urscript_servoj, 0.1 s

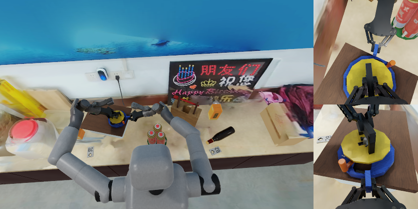R joints 71 0 -92 -34 60 0 48, 529 194 153, 2 90 -44, 100 -3 1, 10. L joints -94 57 102 -64 -50 13 -71, 531 285 218, 19 -62 -76, -96 -28 0, 12. Camera -85 -13 1249, 55 -1 -83, -5 -100 -2
servoj([1.2421, 0.0001, -1.6122, -0.5963, 1.0518, -0.0024, 0.8430]) # right
rq_move(220) # right
servoj([-1.6481, 0.9912, 1.7776, -1.1099, -0.8642, 0.2229, -1.2361]) # left
rq_move(213) # left

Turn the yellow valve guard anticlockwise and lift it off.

servoj([1.2427, 0.0011, -1.6123, -0.5991, 1.0522, -0.0016, 0.8413]) # right
rq_move(255) # right
servoj([-1.6573, 1.0886, 1.7603, -1.2989, -0.9184, 0.4240, -1.0342]) # left
rq_move(255) # left
